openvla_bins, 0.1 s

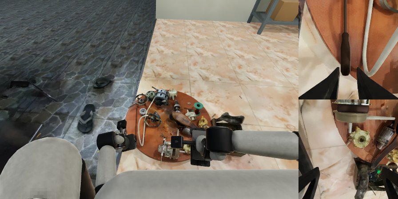R 190 201 605, 4 45 89, 11 -89 44, 89. L -81 226 762, 37 27 89, 90 -32 -28, 24. Base. Camera 744, -1 -69 -73

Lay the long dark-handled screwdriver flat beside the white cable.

128 128 128 128 128 128 255 120 125 117 128 126 128 69 128 128 128
